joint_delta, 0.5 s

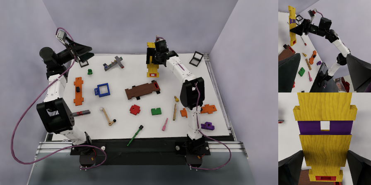R joints 21 127 117 -33 3 17, 545 -95 156, 70 22 -67, 12 -97 -19, 84. L joints 17 93 76 36 72 -80, 408 255 388, 57 -82 10, -43 -20 88, 93. Camera -184 -1 961, 51 1 -86, 0 -100 -1

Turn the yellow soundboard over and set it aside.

R448588614274473370459 L501506502504505496501
